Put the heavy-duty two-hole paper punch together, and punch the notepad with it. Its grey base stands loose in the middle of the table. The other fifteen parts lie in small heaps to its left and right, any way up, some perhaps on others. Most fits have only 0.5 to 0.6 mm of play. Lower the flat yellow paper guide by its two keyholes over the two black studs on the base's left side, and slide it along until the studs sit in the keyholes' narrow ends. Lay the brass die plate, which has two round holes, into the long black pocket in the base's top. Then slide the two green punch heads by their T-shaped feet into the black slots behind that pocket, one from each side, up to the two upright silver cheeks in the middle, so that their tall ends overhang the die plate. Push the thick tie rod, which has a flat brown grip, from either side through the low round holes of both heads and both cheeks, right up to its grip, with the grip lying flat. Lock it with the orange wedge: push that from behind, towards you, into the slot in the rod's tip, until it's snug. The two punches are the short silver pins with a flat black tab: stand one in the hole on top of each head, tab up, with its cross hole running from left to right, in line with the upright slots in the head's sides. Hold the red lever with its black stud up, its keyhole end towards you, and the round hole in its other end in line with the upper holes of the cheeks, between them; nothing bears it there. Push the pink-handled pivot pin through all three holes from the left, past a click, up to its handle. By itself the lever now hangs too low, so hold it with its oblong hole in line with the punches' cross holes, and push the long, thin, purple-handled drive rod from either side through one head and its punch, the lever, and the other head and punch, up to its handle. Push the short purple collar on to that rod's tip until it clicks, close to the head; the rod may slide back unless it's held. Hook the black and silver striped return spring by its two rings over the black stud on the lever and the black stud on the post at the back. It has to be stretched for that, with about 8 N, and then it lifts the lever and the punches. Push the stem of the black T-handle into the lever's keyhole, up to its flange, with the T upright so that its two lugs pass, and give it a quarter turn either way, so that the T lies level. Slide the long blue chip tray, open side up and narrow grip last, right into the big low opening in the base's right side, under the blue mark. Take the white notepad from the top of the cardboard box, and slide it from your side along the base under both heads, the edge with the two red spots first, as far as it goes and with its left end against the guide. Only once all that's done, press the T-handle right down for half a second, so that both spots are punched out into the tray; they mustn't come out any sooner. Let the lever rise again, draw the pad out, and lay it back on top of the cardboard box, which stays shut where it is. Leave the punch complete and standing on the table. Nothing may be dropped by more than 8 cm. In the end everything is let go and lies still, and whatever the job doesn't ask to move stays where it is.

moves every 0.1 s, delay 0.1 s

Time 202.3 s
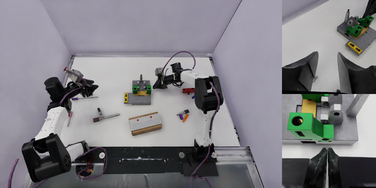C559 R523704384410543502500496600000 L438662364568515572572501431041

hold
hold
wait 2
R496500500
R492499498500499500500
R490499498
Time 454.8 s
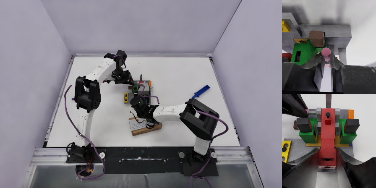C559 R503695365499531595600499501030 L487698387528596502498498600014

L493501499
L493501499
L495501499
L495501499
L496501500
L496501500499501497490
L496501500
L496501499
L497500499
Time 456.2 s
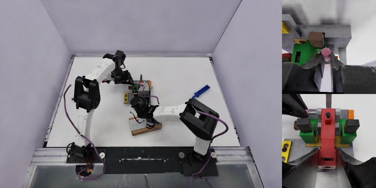C559 R503695365499531595600499501030 L487698387531595501499499600014

L498500499
L498500499
L498499499
L499500499
L501500498
L501500498499500502490
hold
L501499499
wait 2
L502499499
L502499499499499503490
L502500499
L503500500
L503500500
L504500500
L505500500
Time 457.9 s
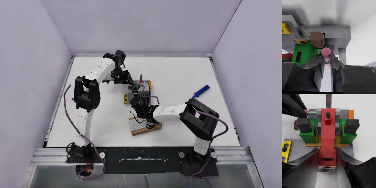C559 R503695365499531595600499501030 L486698387529596501499499600014

L506501500
L506501501
L505501502
L504501502501500500490
L504501503
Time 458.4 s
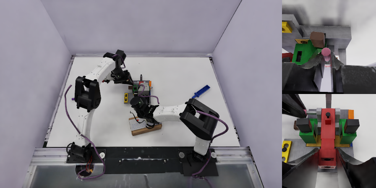C559 R503695365499531595600499501030 L486697386528596500498500600014

L504501503
L504501503501500501490
L504501503
L505501503
L504501503
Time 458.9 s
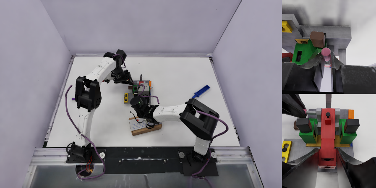C559 R503695365499531595600500501030 L486697387527596500498501600014

L504501502
L504501502
L504501502
L504501502
L506501502
L507501501
L509502501
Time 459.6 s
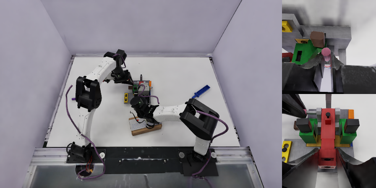C559 R503695365499531595600500501030 L486697387526597499498501600014

L510502501
L512501501
L514501500
L514501500
L514502500
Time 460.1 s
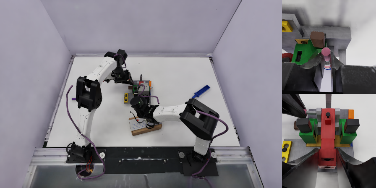C559 R503695365499531595600500501030 L486697387524597500498501600014

L514501500
L514501501
L514501501
L514501500
L514501500501500497490
L514501501501500497490
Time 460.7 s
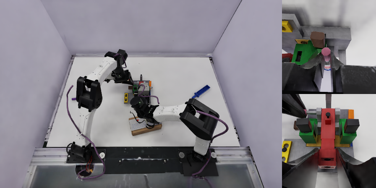C559 R503695365499531595600500501030 L486697386523597500497501600013

R501503499499500498514 L514501501501500497490
R503505498498500497514 L514501501500500497490
R503505498498500497513 L514501501500500496490
R502505497498499498500 L509501501500501497490
R500497497498499499500 L506501500500500496490
R500489498 L506501500500500496490
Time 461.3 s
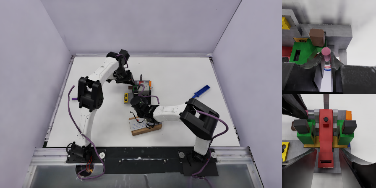C559 R504694365501530595600498500042 L488697386522597501497500600014

R498484501498498501500 L506501500500500496490
R495479505499498503500 L506501500500500496490
R494481505499498503500 L506501500500500496490
R493487502499498502500 L506501500500500496490
R494495497498497501500 L506501500500500496490
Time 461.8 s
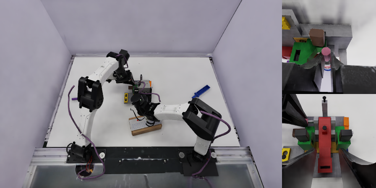C559 R504690367502529596600499498042 L488697386522597501497500600013

R494498496497497500500 L506501500500500496490
R494498495497497500500 L506501500500500496490
R494498496497497501500 L506501500500500496490
R494498496498497501500 L506501500500501496490
R495498497498497502500 L506501500500500496490
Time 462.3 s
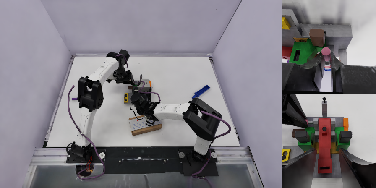C559 R504690367502530595600497498042 L488697386522597501497500600013

R495498497499497502500 L506501500500500496490
R496499499 L506501500500501496490
R497500499 L506501500500500496490
L506501500500500496490
L506501500500500496490
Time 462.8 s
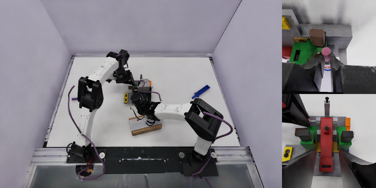C559 R504689367500531595600498501042 L488697386522597500497500600014

L506501500500501496490
R500498492 L506501500500501496490
R499496486 L506501500500500496490
R499495481 L506501500500500496490
R502497483500500498500 L505501500500500496490
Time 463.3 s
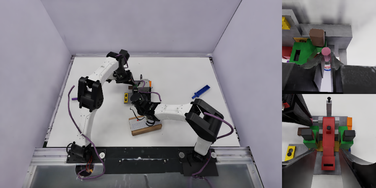C559 R502688365498531595600501502042 L488697386522597500497500600014

R507500485499502497500 L506501500500501496490
R511504487499503495500 L506501500500501496490
R512506487499503495500 L506501500500501496490
R511506486499503495500 L506501500500500496490
R512506487500503495500 L506501500500501496490
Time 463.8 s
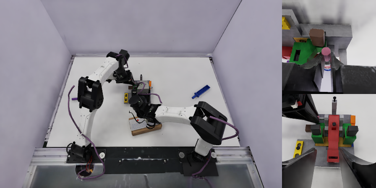C559 R500685361495531595600503504042 L488697386522597500497500600014

R513506487500503495500 L505501500500501496490
R513507489500503494500 L505501500500500496490
R513508492500503495500 L506501500500500496490
R512508494500503495500 L505501500500501496490
R512509496500503495500 L505501500500501496490
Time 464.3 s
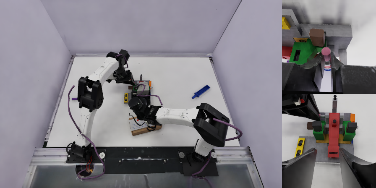C559 R500684358495531595600503505042 L488697386522597501497500600014

R512509496500503495500 L506501500500501496490
R512509496500503495500 L505501500500501496490
R512509496500503495500 L505501500500501496490
R510508497500503495500 L505501500500500496490
R506504498500502497500 L506501500500501496490
R503501499 L505501500500500496490
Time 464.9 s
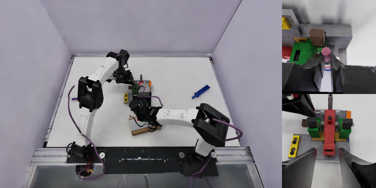C559 R503686357498531595600499503042 L488698386522597500497500600014

L505501500500501496490
L505501500500501496490
L505501500500501496490
L505501500500500496490
L508501500500501496490
L510501501500501496490
L511501501500501496490
L513501501501501496490
L516501501501501496490
L518501501501501496490
L520501502501501496490
L523501502501501496490
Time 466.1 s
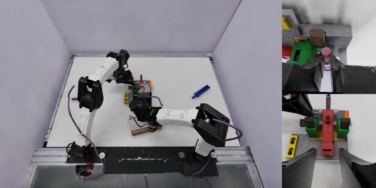C559 R503686357499531595600498501042 L488698386522597500497500600013

L525500502501501496490
L527500502501501496490
L527500502502501495490
L527500502502501494490
L527501502502501494490
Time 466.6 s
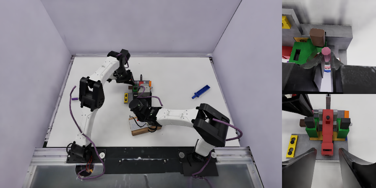C559 R503686357499531595600498501042 L488698386520598499497502600013

L527500502502501494490
L527500502503501494490
L527500502503502493490
L527500502503502493490
L527500502503501493490
L531498502503502492490
L535495502503503490490
L539493501504503488490
L542490501504504487490
L542491501504504487490
L542491501504504487490
L542491501504504487490
L542491501504504487490
L542491501504504487490
L542491501504504487490
L542491501504504487490
L542491501504504487490
L545490501505504486490
L547488500505505485490
L549488500505505484490
L551487500505506483490
L554486500505506482490
L555485499505506482490
L555485499505506482490
L555485500505506482490
L554485500505506482490
L554485500505506482490
L555485499505506482490
L554485499505506482490
L554485500505506482490
L554485500505506482490
L555485499505506482490
L556484499505506481490
L556485499505506481490
L556485499505506481490
L556485499505506481490
L556485499505506482490
L555485499505506482490
L556485499505506481490
L555485499505506481490
L555485499505506481490
L557484498505507481490
L558484497505507481490
L558484498505507481490
L558484498505507481490
L558484498505507481490
L558484498505507481490
L558484498505507481490
L558484498505507481490
L558484498505507481490
L558484498505507481490
L556485498505507482490
L555486498505506483490
L555486498505506483490
L555486498505506482490
L555486498505506482490
L555486498505506482490
L555486498505506482490
L555486498505506482490
L555486498505506482490
L555486498505506482490
L554486497505506483490
L554487497505506483490
L554487497505506483490
L554487497504506483490
L554487497505506483490
L554487497505506483490
L554487497505506483490
L554487497504506483490
L554487497504506483490
L554487497504506483490
L547487493504508487490
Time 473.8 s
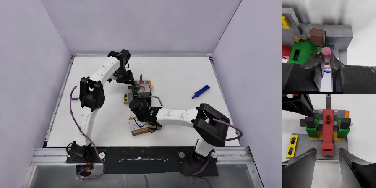C559 R503686357499531595600498502042 L489698387520598499497501600013

L537487489504509491490
L516488493501505492490
L508489497501503492490
L505489498501503492490
L503490498501502493490
L500490498501502494490
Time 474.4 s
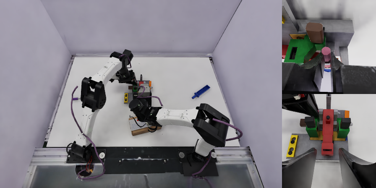C559 R503686357499531595600498502042 L492698387521598501499499600014

L496491498501502495490
L493491499501502496490
L490493499500501497490
L487494500500500498490
L487494500
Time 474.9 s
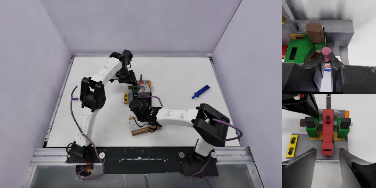C559 R503686357499531595600498502042 L492698387521598502499498600014

L484495500
L482497500500499500490
L482497500
L482499499499499501490
L481501498
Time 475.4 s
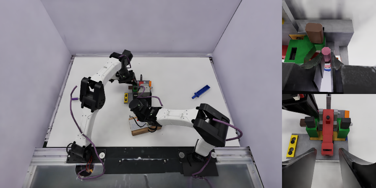C559 R503686357499531595600498502042 L492698387522598502499498600014

L481500498
L481500498
L482500498
L482500498
L482500498
L482500498
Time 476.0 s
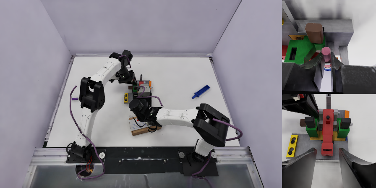C559 R503686357499531595600498502042 L492698387522597503499497600014

L483500498497499501490
L483500498498499502490
L484500499498499503490
L484500499498499504490
L485499498499499505490
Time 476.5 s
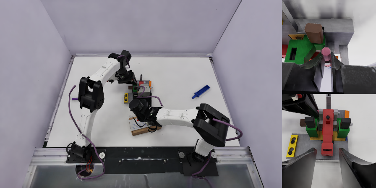C559 R503686357499531595600498502042 L492698387526596502500498600014

L486499498499499505490
L487499498499499505490
L487499498499499505490
L488499498499499505490
L492500499499499504490
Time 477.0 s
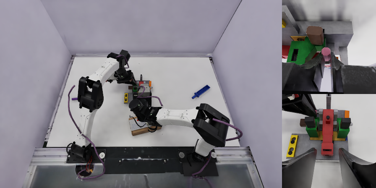C559 R503686357499531595600498502042 L489698387525597501499499600014

hold
L507500500
L508500501
L507500501
L506500502
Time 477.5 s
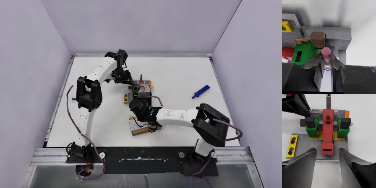C559 R503686357499531595600498502042 L486697386523597500497501600014

L506501502
L506501502
L506502502
L506501502
L505502502
L503501503
L503502502
L503502502
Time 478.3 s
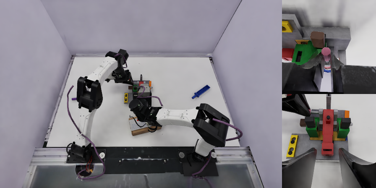C559 R503686357499531595600498502042 L486697386520598501498499600014

L504502501
L506502500
L506502500
L506502501
L506502501
L506502501
L507502501
L507503500500500499490
L507503500
L507502501
L507503501
